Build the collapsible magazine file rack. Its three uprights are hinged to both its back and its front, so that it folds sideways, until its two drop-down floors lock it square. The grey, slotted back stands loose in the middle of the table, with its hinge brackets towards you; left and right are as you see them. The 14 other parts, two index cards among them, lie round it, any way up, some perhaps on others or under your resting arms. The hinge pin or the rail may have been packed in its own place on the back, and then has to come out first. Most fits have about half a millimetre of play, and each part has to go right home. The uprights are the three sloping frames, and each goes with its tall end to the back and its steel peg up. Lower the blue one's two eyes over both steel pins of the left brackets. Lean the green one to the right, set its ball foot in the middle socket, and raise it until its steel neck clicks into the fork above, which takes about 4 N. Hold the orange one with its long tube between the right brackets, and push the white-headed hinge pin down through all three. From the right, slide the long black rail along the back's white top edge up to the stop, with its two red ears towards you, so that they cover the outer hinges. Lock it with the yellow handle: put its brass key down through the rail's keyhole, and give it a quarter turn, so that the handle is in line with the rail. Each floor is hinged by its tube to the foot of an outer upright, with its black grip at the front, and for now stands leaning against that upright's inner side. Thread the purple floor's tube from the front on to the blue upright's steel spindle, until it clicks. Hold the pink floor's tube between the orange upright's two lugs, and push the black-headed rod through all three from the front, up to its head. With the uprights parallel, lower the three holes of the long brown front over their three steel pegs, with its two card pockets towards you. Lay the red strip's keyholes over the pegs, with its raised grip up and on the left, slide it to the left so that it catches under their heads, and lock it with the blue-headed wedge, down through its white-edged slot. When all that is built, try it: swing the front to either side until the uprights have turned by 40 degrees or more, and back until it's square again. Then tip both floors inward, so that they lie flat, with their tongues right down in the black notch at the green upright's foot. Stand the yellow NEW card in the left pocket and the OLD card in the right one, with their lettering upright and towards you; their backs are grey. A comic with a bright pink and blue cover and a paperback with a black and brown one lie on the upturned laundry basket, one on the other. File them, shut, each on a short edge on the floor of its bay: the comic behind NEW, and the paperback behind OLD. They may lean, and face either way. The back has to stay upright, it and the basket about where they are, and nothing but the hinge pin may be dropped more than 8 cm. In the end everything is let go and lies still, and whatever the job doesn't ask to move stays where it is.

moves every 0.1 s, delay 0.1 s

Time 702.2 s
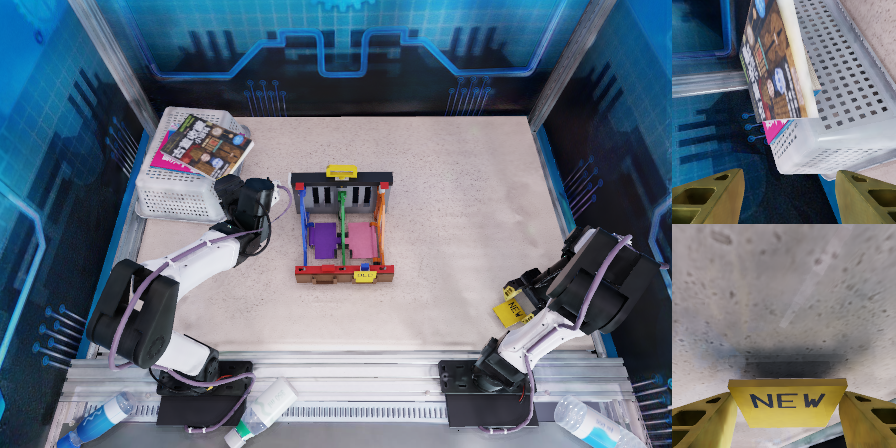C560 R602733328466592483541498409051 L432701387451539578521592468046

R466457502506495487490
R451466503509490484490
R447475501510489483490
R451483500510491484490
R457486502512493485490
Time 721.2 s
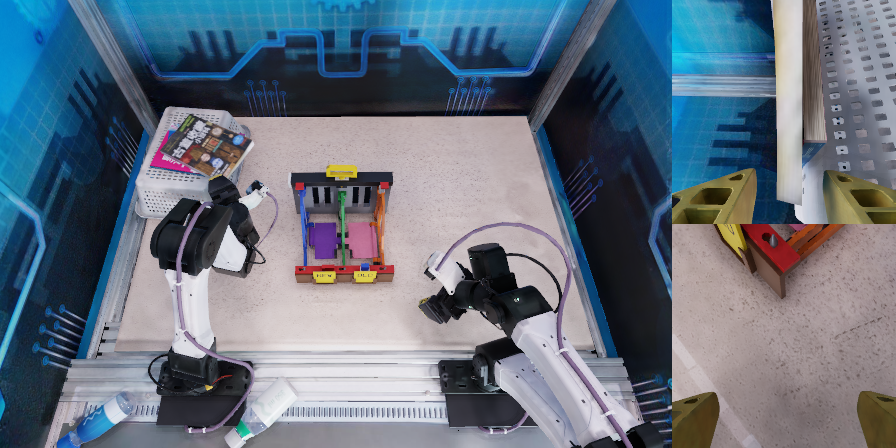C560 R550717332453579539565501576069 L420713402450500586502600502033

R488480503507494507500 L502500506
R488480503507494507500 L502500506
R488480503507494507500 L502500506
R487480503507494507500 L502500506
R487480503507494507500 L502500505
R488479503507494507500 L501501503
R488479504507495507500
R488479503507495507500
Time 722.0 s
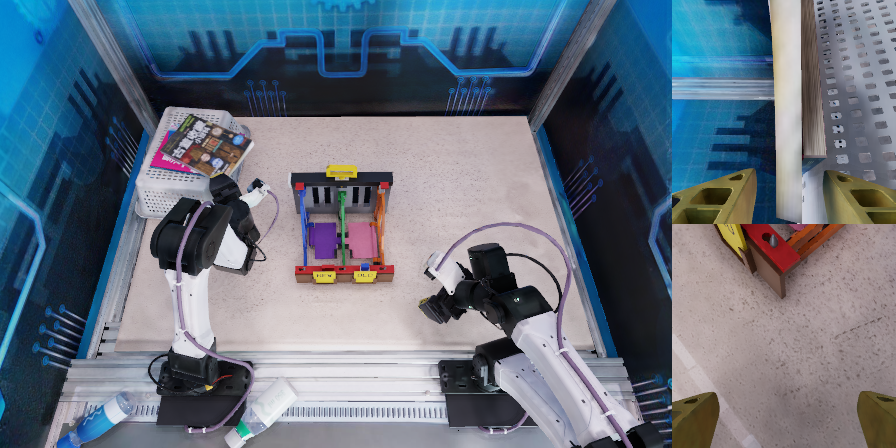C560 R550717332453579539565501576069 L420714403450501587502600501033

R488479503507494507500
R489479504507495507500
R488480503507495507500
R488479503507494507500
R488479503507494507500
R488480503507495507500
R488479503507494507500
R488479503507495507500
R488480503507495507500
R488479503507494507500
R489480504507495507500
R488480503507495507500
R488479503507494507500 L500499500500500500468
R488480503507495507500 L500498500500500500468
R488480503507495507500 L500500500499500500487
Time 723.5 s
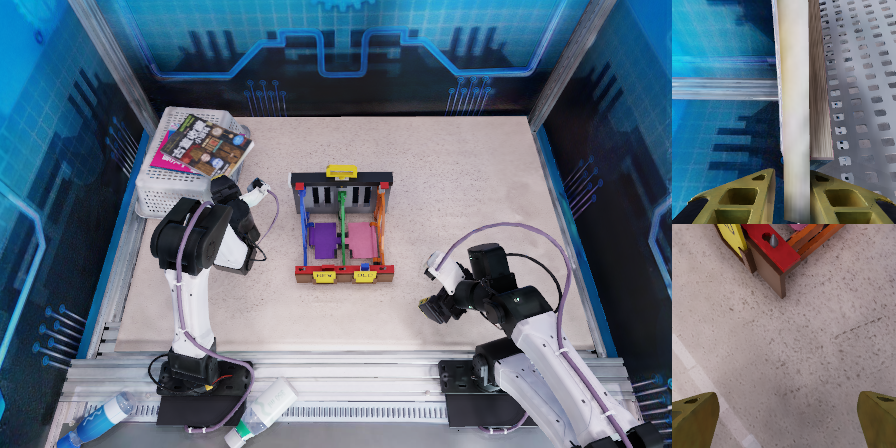C560 R550717332453579539565501576069 L420713404450499587502600502013

R488479503507494507500 L500503499498500500488
R489480503507495507500 L500502499498500500488
R488480503507495507500 L500503499498500500488
R488480503507494507500 L500502499
R488481503506495507500 L500502499
R488481503506495507500 L500502499
R488480503507494507500 L500502499
R489480504507495507500 L500502499
R488479504507495507500 L500502499
R488479503507494507500 L500502499
R488479503507494507500 L500502499
R488479504507495507500 L500502499
R487479503507494507500 L500502499
R488479503507495507500 L500502499
R489479504507495507500 L500503499
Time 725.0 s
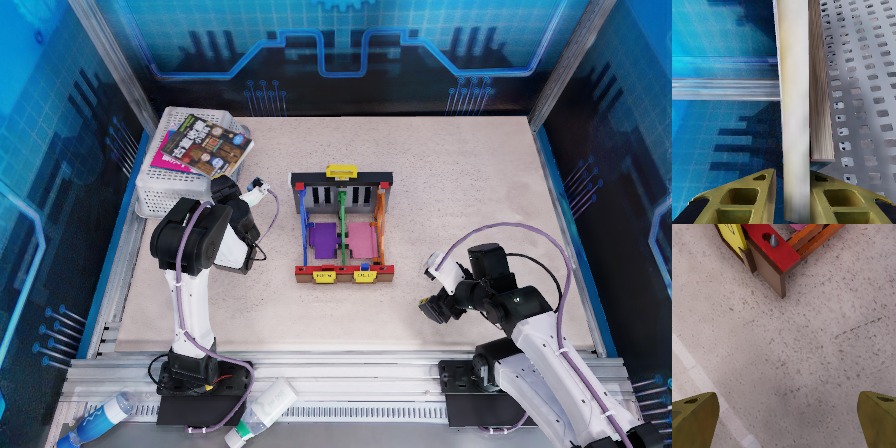C560 R550717332453579539565501576069 L420713404450500587502600501014

R488479504507495507500 L500503499
R488479504507495507500 L500503499
R488479503507495507500 L500503499
R488479504507495507500 L500503499
R489479504507495507500 L500503499
R489479504507495507500 L500503499
R488479504507495507500 L500503499
R488479503507494507500 L500503499
R488479503507495507500 L500502499
R488479504507495507500 L500502499
R488479503507495507500 L500502499
R489479504507495507500
R488479504507495507500
R488479504507495507500 L500502495500497500490
R488479503507495507500 L500502491500494500490
R489479504507495507500 L500502488499492500490
R488479504507495507500 L498503485499488500490
R488479504507495507500 L496503482499486500490
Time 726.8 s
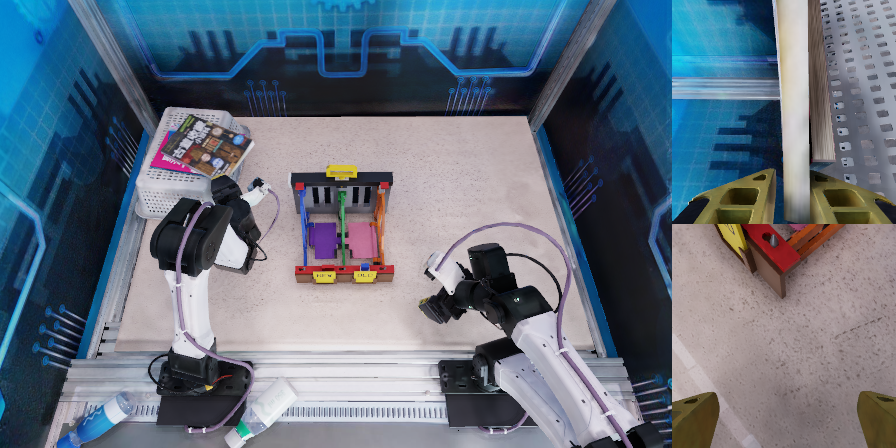C560 R550717332453579539565501576069 L421713403449500586502600501014

R488479503507495507500 L494503480499485500490
R488479504507495507500 L492503479499484500490
R488479504507495507500 L490503477499482500490
R488479504507495507500 L489502480500484500490
R488479504507495507500 L487502479500483500490
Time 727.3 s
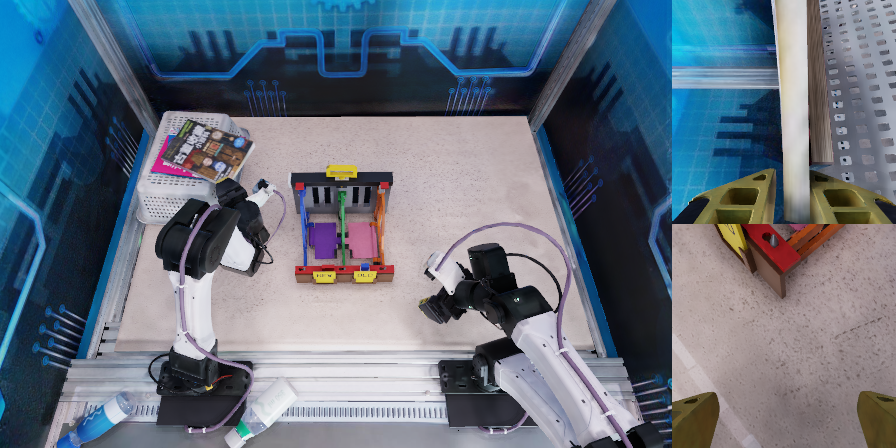C560 R549717332453579539565501576069 L424713400442500582502600501014

R488479504507495507500 L486502479500483500490
R490482503506495507500 L486502479500483500490
R490484503506495506500 L485502478500482500490
R491484503506496506500 L486502477500481500490
R491485503506496505500 L486502478500481500490
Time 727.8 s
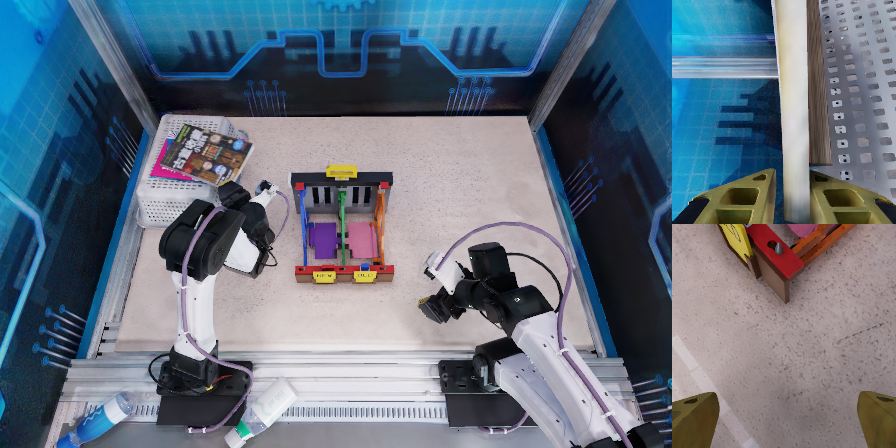C560 R549717332451578539564502577069 L425713397438500578502600501014

R491485503506496505500 L485502480500483500490
R491485503505496505500 L484502483500485500490
R492486503505496505500 L484502484500486500490
R492485503505496505500 L484502484500486500490
R492485503506496505500 L484502484500486500490
R491485503506496505500 L484502484500486500490
R491485503505496505500 L484502484500486500490
R492486503505496505500 L484502484500486500490
R492486503505496505500 L484502484500486500490
R492485503506496505500 L484502484500486500490
R491485503506496505500 L484502484500486500490
R492485503506496505500 L484502484500486500490
R492486503505496505500 L484502484500486500490
R492486503505496505500 L484502484500486500490
R492486503505496505500 L484502484500486500490
R492485503506496505500 L484502484500486500490
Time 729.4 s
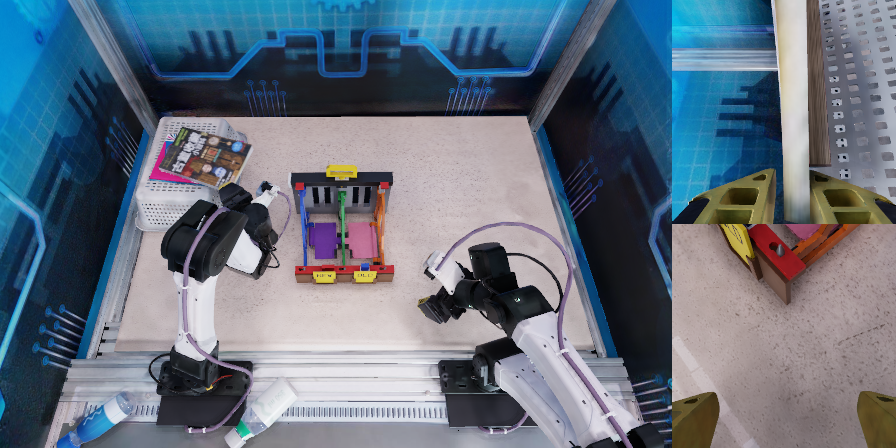C560 R549716331451578539564502577069 L425713396436500577502600501014

R492485503506496504500 L484502485500486500490
R492486503505496504500 L485502485500487500490
R492486503505496504500 L485502486500487500490
R493486504505497504500 L485502486500487500490
R493485504506497505500 L485502486500487500490
R493485504506497505500 L485502486500487500490
R493485504506497504500 L485502486500487500490
R492486503505496504500 L485502487500488500490
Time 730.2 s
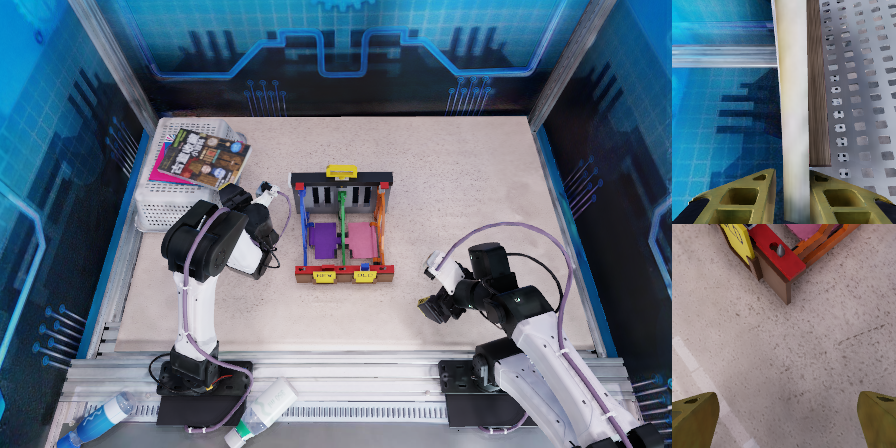C560 R549716331451578539564502577069 L425713395435500576502600501014

R492486503505496504500 L486502488500489500490
R493486504505497504500 L486502488500489500490
R493485504506497505500 L487502488500489500490
R493485504506497505500 L488502492500492500490
R493485504506497504500 L489502497500494500490
R492486503505496504500 L490502501500496500490
R492486503505496504500 L491502504500498500490
R493486504505497504500 L492502508500501500490
R493485504506497505500 L494502512500503500490
R493485504506497505500 L495502516500505500490
R493485504506497504500 L499501519500507500490
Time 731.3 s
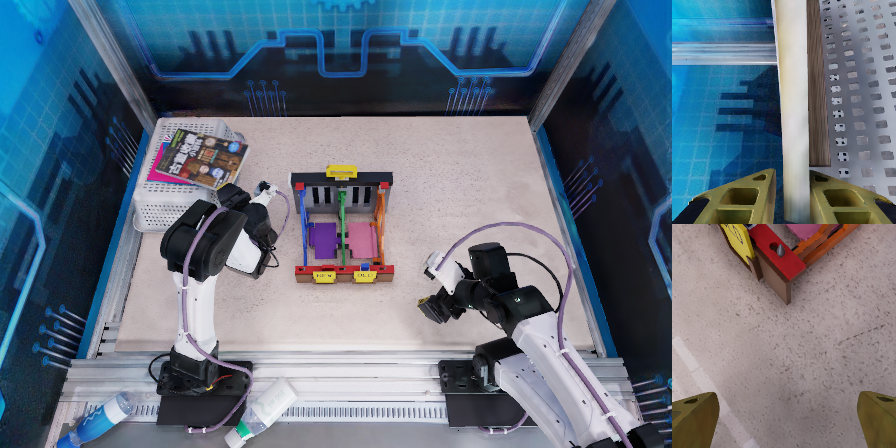C560 R549716331451578539564502577069 L423713396434500576502600501014

R492486503505496504500 L502502520500509500490
R492486503505496504500 L505502520500510500490
R493486504505497504500 L507502520500510500490
R493485504506497505500 L510502521500512500490
R493485504506497505500 L512502522500513500490
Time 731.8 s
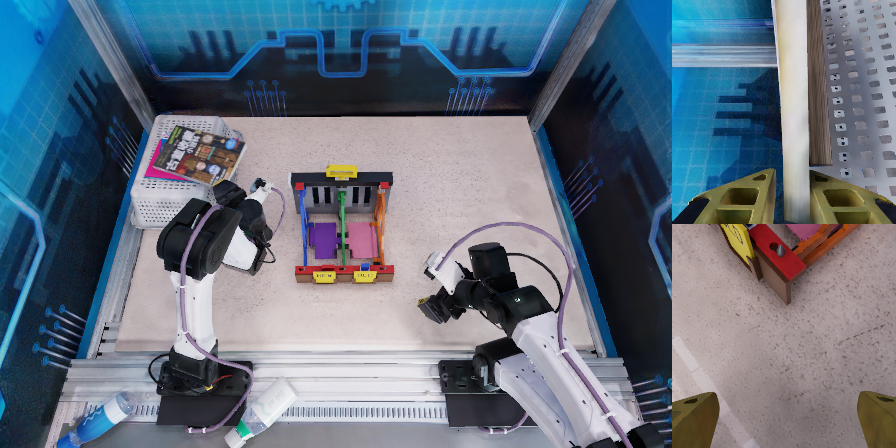C560 R549716331451578539564502577069 L421712399436501576502600501014

R493485504506497504500 L513502522500514500490
R492486503505496504500 L514502521500513501490
R492486503505496504500 L515502519500512501490
R493486504505497504500 L516503517500512501490
R493485504506497505500 L516503516500512501490
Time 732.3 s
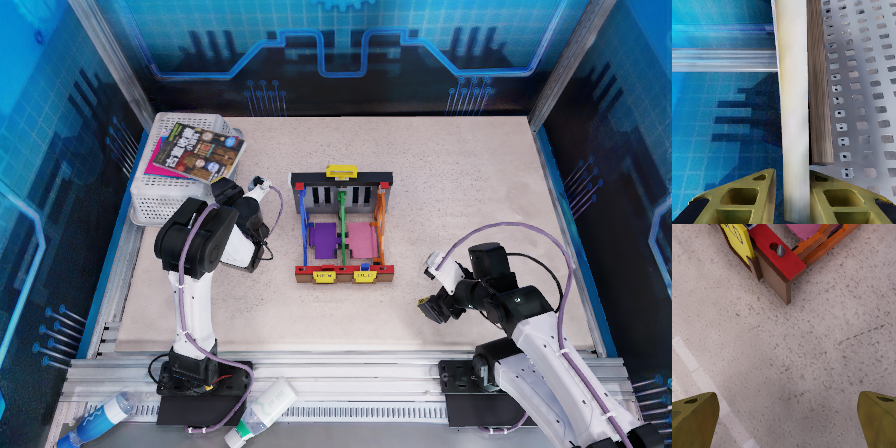C560 R549716331451578539564502577069 L420712400437501578502600501014

R493485504506497505500 L516503516500512501490
R493485504506497504500 L517503516500511501490
R492486503505496504500 L517502516500511501490
R492486503505496504500 L516503516500511501490
R493486504505497504500 L517503516500511501490
R493485504506497505500 L517502516500511501490
R493485504506497505500 L516503516500511501490
R493485504506497505500 L516503516500511501490
R492486503505496504500 L517503516500511501490
R492486503505496504500 L516502516500511501490
R492486503505496504500 L517503516500511501490
R493485504506497505500 L517503516500511501490
R493485504506497505500 L516503516500511501490
R493486504506497504500 L517503516500511501490
R492486503505496504500 L517503516500511501490
R492486503505496504500 L516503516500511501490
R493486504505497504500 L517503516500511501490
R493485504506497505500 L517502516500511501490
R493485504506497505500 L516503516500511501490
R493485504506497504500 L517503516500511501490
R492486503505496504500 L517503516500511501490
R492486503505496504500 L518503518500513501490
R493486504505497504500 L520502520500514501490
R493485504506497505500 L522502522500515501490
R493485504506497505500 L524503523500516501490
R493485504506497504500 L525503523501516501490
R492486503505496504500 L526503524501517501490
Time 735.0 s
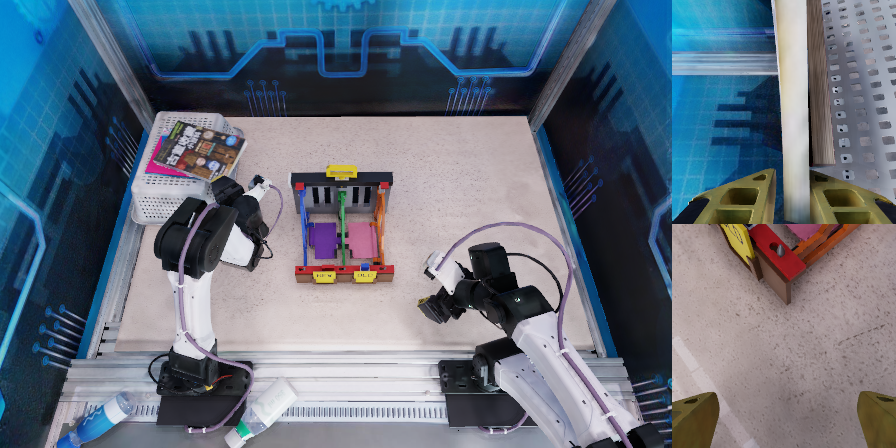C560 R549716331451578539564502577069 L420712402438501579502600500014

R492486503505496504500 L525503522500517501490
R493486504505497504500 L524503520500516501490
R493485504506497505500 L523503518500515501490
R493485504506497505500 L522503517500514501490
R493485504506497505500 L522503517500514501490
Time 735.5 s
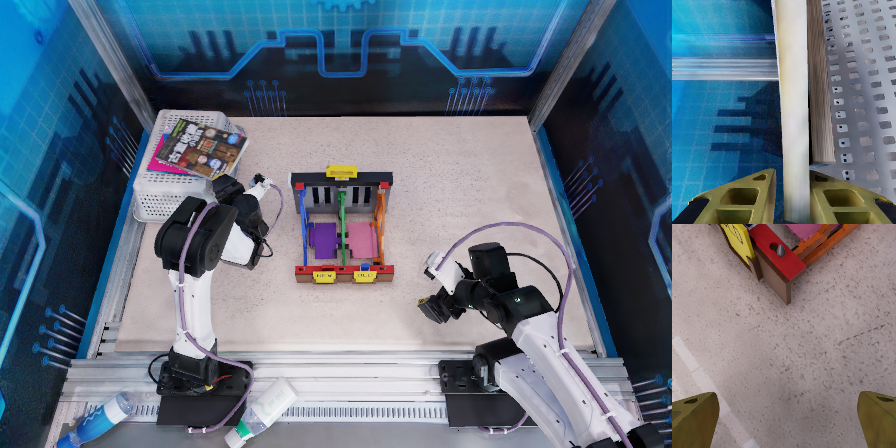C560 R549716331451578539564502577069 L420712403439501580502600501014

R492486503505496504500 L522503517500514501490
R492486503505496504500 L521502517500514501490
R492486503505496504500 L521503517500514501490
R493485504506497505500 L521503517500514501490
R493485504506497505500 L522503517500514501490
R493485504506497504500 L522503517500514501490
R492486503505496504500 L522502517500514501490
R492486503505496504500 L522503517500514501490
R493486504505497504500 L522503517500514501490
R493485504506497505500 L521503517500514501490
R493485504506497505500 L521502517500514501490
R493485504506497505500 L521502517500514501490
R492486503505496504500 L522503517500514501490
R492486503505496504500 L522502517500514501490
R492486503505496504500 L522502517500514501490
R493485504506497505500 L522503517500514501490
R493485504506497505500 L521503517500514501490
R493485504506497504500 L521503517500514501490
R492486503505496504500 L521503517500514501490
R492486503505496504500 L522503517500514501490
R493486504505497504500 L518502514500512501490
R493485504506497505500 L513500510500509501490
R493485504506497505500 L509500505500506501490
R493485504506497504500 L505499502500503501490
R492486503505496504500 L504492499500502501490
R492486503505496504500 L502486496500500501490
R493486504505497504500 L502479494
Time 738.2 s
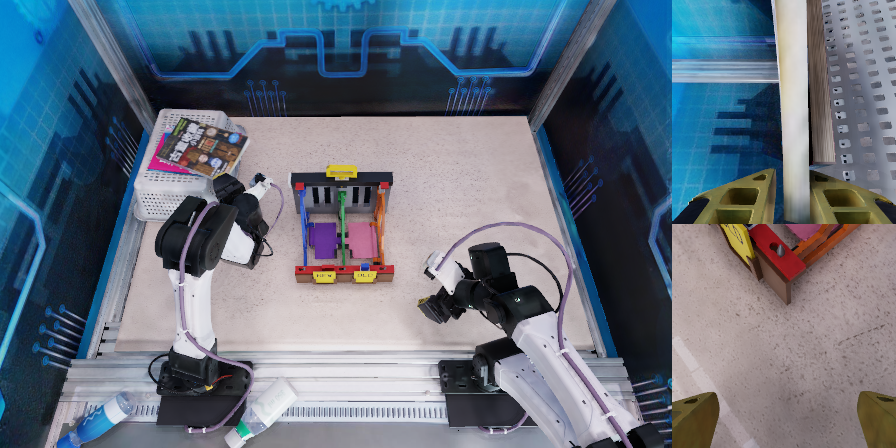C560 R549716331451578539564502577069 L421712404440501580502600500013

R493485504506497505500 L503473493
R493485504506497505500 L504469492
R493485504506497504500 L504465493504500499490
R492486503505496504500 L505460494506500499490
R492486503505496504500 L505456494507499498490
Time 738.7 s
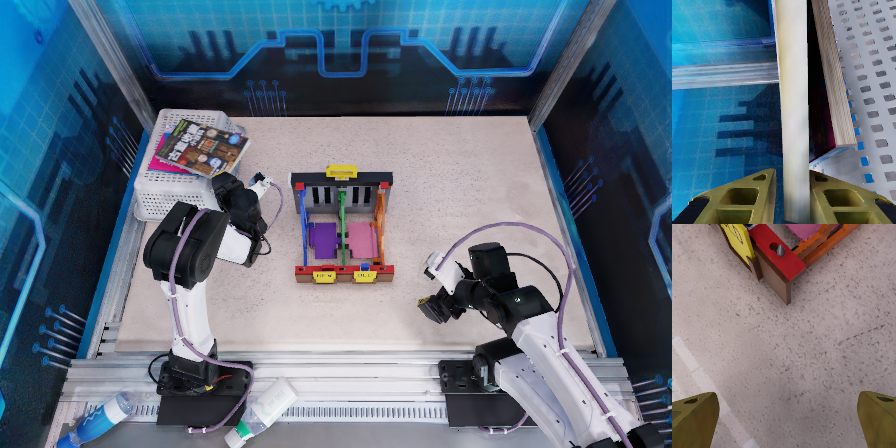C560 R549716331451578539564502577069 L421709402441506580500600492014

R493486504505497504500 L504459495510499498490
R493485504506497505500 L503462497512499497490
R493485504506497505500 L502464498514499496490
R493485504506497504500 L501464498514499496490
R492486503505496504500 L501464498514499496490
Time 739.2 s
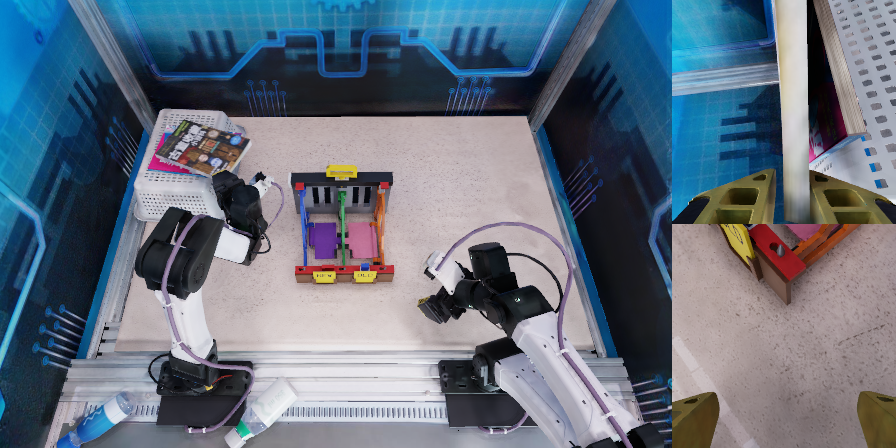C560 R549716331451578539564502577069 L422707401441509580498599488014

R492486503505496504500 L501465498514499496490
R493486504505497504500 L501465498514499496490
R493485504506497505500 L501465498514499496490
R493485504506497505500 L501465498514499496490
R493485504506497504500 L501465498514499496490
R492486503505496504500 L501465498515499496490
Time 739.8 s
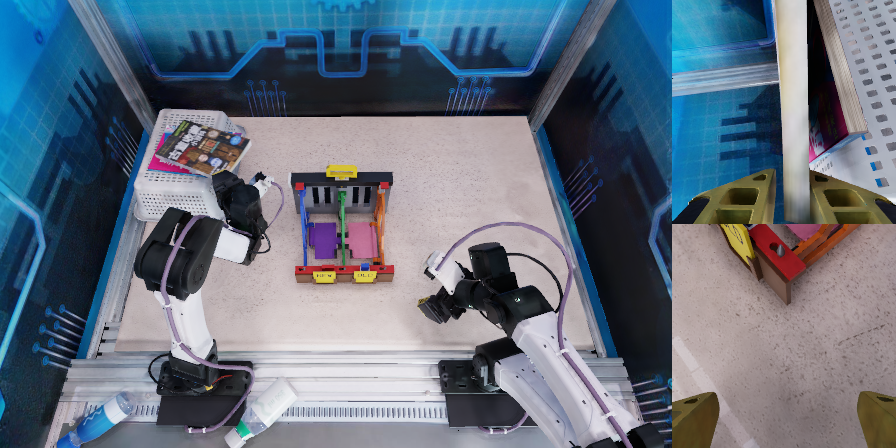C560 R549716331451578539564502577069 L422707401441509580498599487014

R492486503505496504500 L501466499515499496490
R493486504505497504500 L501466500515499496490
R493485504506497505500 L501466500515499496490
R493485504506497505500 L501466500515499496490
R493485504506497505500 L501466500515499496490
R492486503505496504500 L501466500515499496490
R492486503505496504500 L501468500514499496490
R492486503505496504500 L501471500513499496490
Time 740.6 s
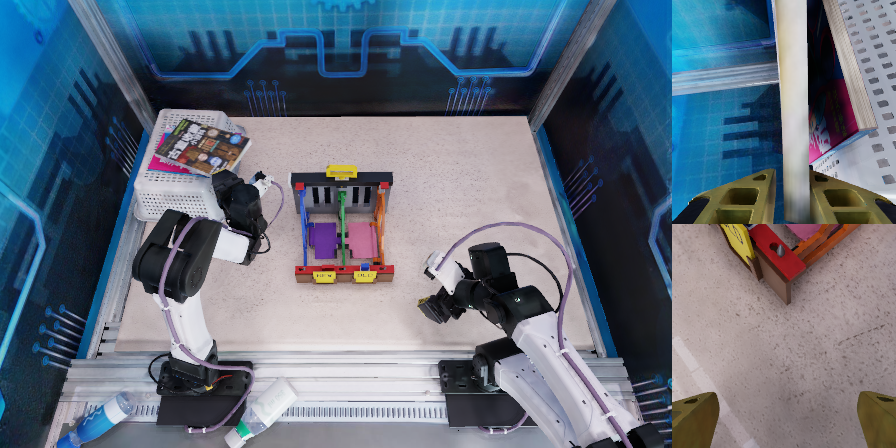C560 R549716331451578539564502577069 L422704400441507580499600490014

R493485504506497505500 L500477501512499497490
R493485504506497505500 L500482501510499497490
R493485504506497504500 L500484502510500498490
R492486503505496504500 L501485502509500498490
R492486503505496504500 L501485502509500498490
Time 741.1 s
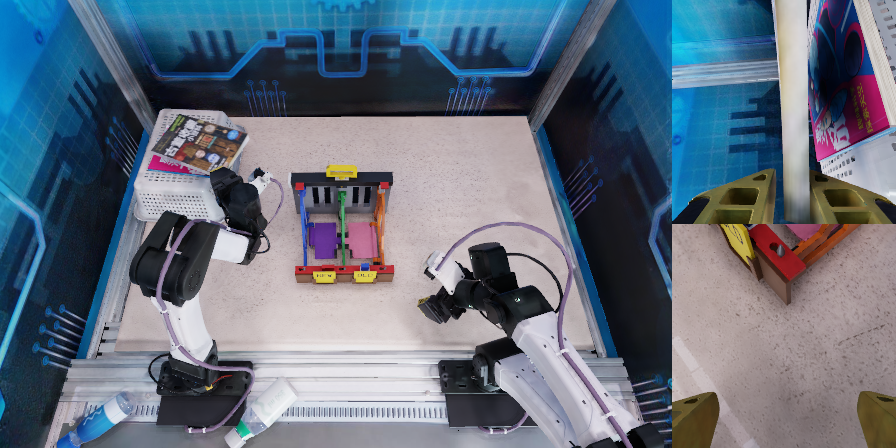C560 R549716331451578539564502577069 L422702400440506580500600493014

R493486504505497504500 L501486502508500498490
R493485504506497505500 L501486502508500498490
R496482510509496509500 L504485501508502494490
R498479517511495513500 L507483499508503490490
R500477520513493516500 L510482497508504486490
R497475521516490517500 L511483497507505483490
